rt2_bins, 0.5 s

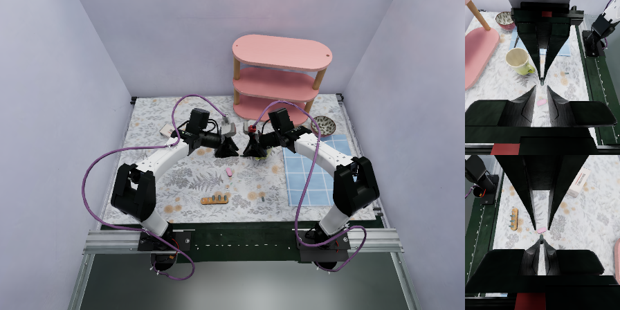R 300 -12 161, -1 89 -45, 100 0 -3, 7. L 302 22 177, 1 -93 -37, -100 -3 4, 23. Camera -177 29 949, 51 1 -86, 0 -100 -1

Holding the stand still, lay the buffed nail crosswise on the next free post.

0 128 128 128 128 128 128 248 127 128 128 129 129 128 189
